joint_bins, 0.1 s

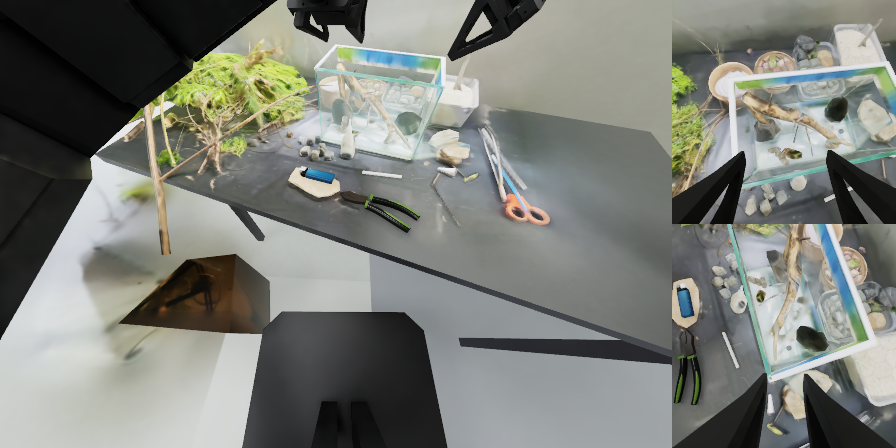R joints -99 47 86 -90 -96 12 69, 630 -176 208, 34 41 -85, 81 -58 4, 30. L joints 86 -20 -68 87 76 37 -70, 696 16 208, 55 -37 -75, -46 -88 10, 70. Torso joints 180. Base. Camera 221 24 326, 51 1 -86, 1 -100 0

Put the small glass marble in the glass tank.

128 128 129 128 128 128 128 78 129 126 128 129 129 128 128 181 128 128 128 128
